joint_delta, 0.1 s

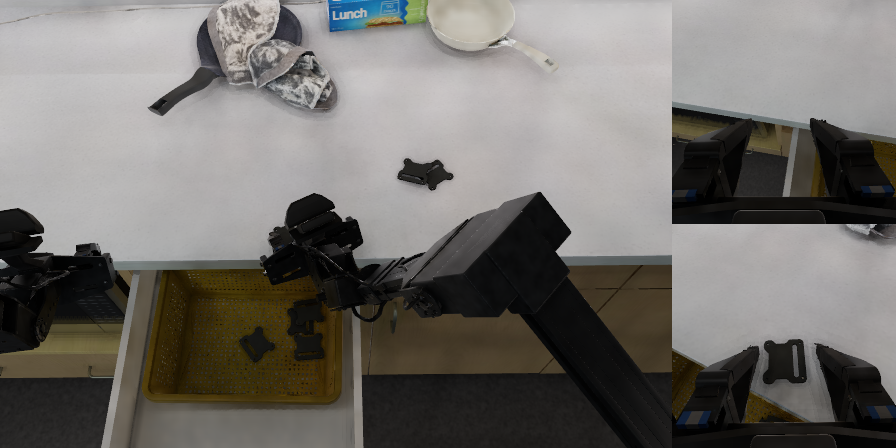R joints 48 60 3 30 -35 -16, 456 93 21, 77 38 -52, 44 -90 0, 60. L joints 19 25 57 11 -46 -3, 369 388 113, 78 12 -62, 16 -99 0, 59. Camera -15 15 845, 50 1 -87, -1 -100 -2

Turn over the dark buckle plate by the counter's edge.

R506520495495496503502 L500500500500500500501
